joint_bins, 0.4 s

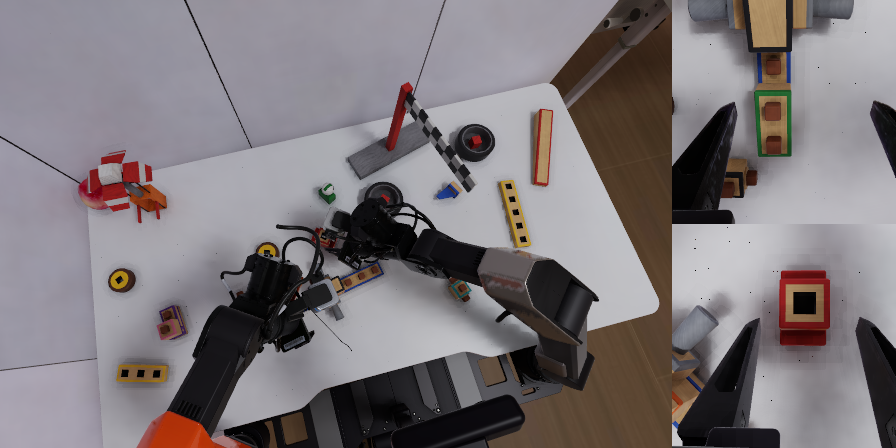R joints 44 121 -82 4 6 -7, 363 44 60, 41 56 -72, 80 -60 -1, 54. L joints -35 95 -76 54 -10 45, 226 142 115, 6 -30 -95, -98 -18 0, 79. Camera 177 86 823, 27 -7 -96, -26 -97 0

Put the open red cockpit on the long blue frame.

130 146 133 104 128 128 147 148 119 141 109 99 111 220
